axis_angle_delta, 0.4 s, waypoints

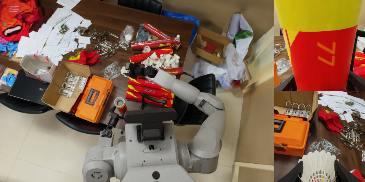R 578 102 352, 34 78 -52, 94 -31 15, 47. L 343 152 249, 87 -49 -4, -49 -87 0, 67. Camera 42 51 1575, 30 -1 -95, -6 -100 -1

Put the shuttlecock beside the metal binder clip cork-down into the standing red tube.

right position: -12.7 2.5 7.9; rotation: 0.92 0.25 0.28 17.8; gripper: 4.6
left position: 0.0 0.0 0.0; gripper: 6.0
